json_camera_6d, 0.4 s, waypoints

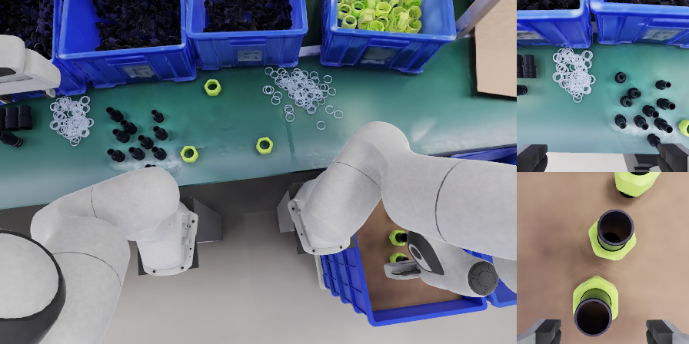R 459 276 854, 0 21 98, 99 -14 3, 62. L -501 -167 615, 0 23 97, 99 -14 4, 78. Camera 865, 0 -23 -97
{"right": {"position": [0.459, 0.276, 0.854], "rotation": [-0.143, -0.968, 0.208, 0.990, -0.140, 0.029], "gripper": 0.062}, "left": {"position": [-0.501, -0.167, 0.615], "rotation": [-0.147, -0.963, 0.225, 0.989, -0.142, 0.036], "gripper": 0.078}}

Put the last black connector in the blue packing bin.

{"right": {"position": [0.479, 0.198, 0.780], "rotation": [-0.125, -0.967, 0.224, 0.992, -0.123, 0.022], "gripper": 0.064}, "left": {"position": [-0.501, -0.167, 0.615], "rotation": [-0.146, -0.963, 0.225, 0.989, -0.141, 0.036], "gripper": 0.078}}
